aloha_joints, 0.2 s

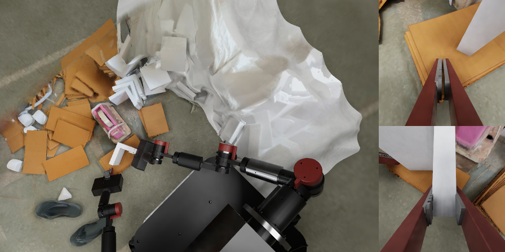R joints 143 -111 -118 -22 6 47 8, 531 5 122, 47 21 -86, 41 -91 0, 20. L joints -110 -92 131 -44 -14 23 2, 564 184 37, 51 -35 -78, -57 -82 0, 2. Camera 295 -152 1433, 10 -10 -99, -71 -70 0
[-1.922, -1.613, 2.283, -0.774, -0.250, 0.405, 0.043, 0.03, 2.502, -1.941, -2.054, -0.381, 0.112, 0.817, 0.145, 0.29]

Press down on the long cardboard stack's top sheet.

[-1.922, -1.613, 2.283, -0.774, -0.250, 0.405, 0.043, 0.01, 2.502, -1.941, -2.054, -0.381, 0.112, 0.817, 0.145, 0.63]
